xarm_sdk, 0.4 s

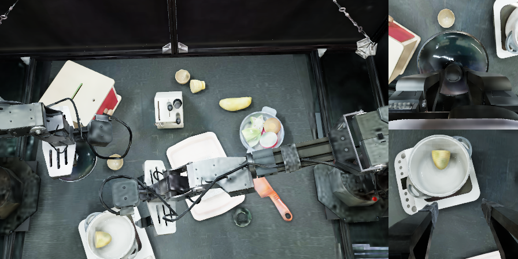R -76 88 171, -11 61 -78, 99 16 -1, 48. L 51 244 175, 0 0 -100, -99 -12 0, 25. Camera -215 -23 1007, 36 -2 -93, -4 -100 1
right.set_servo_cartesian([-75.7, 88.2, 171.4, -179.2, -38.4, 98.6])
right.set_gripper_position(654)
left.set_servo_cartesian([51.5, 243.6, 175.4, -179.9, 0.1, -83.1])
left.set_gripper_position(347)

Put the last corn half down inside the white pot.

right.set_servo_cartesian([-41.6, 38.9, 190.2, -179.4, -37.7, 96.8])
right.set_gripper_position(655)
left.set_servo_cartesian([51.7, 243.9, 175.6, -179.9, 0.0, -83.1])
left.set_gripper_position(0)
